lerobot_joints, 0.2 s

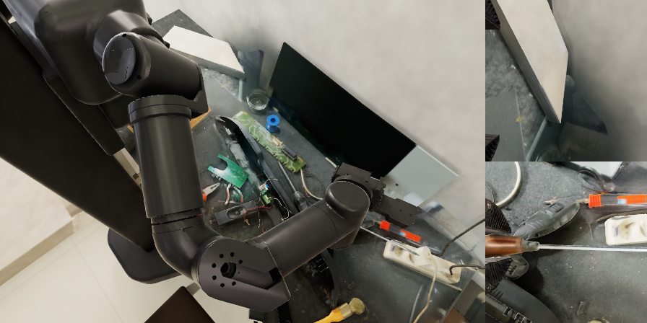R joints 47 -54 -41 -104 -138 26 -69, 249 -575 167, 13 -13 -98, -94 -34 -8, 27. L joints 57 12 4 -142 6 26 -1, 266 231 162, 80 -10 -59, -15 -99 -3, 105. Camera -115 -567 957, 30 35 -89, 75 -66 0
{"right_j1.pos": 46.8, "right_j2.pos": -53.5, "right_j3.pos": -40.5, "right_j4.pos": -104.3, "right_j5.pos": -138.4, "right_j6.pos": 25.9, "right_j7.pos": -68.9, "right_grip.pos": 26, "left_j1.pos": 57.4, "left_j2.pos": 12.1, "left_j3.pos": 3.6, "left_j4.pos": -142.4, "left_j5.pos": 6.5, "left_j6.pos": 26.0, "left_j7.pos": -0.6, "left_grip.pos": 100}

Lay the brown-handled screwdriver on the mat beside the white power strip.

{"right_j1.pos": 39.9, "right_j2.pos": -62.2, "right_j3.pos": -33.0, "right_j4.pos": -85.0, "right_j5.pos": -151.0, "right_j6.pos": 32.5, "right_j7.pos": -63.8, "right_grip.pos": 0, "left_j1.pos": 57.4, "left_j2.pos": 12.1, "left_j3.pos": 3.6, "left_j4.pos": -142.4, "left_j5.pos": 6.5, "left_j6.pos": 26.0, "left_j7.pos": -0.6, "left_grip.pos": 100}
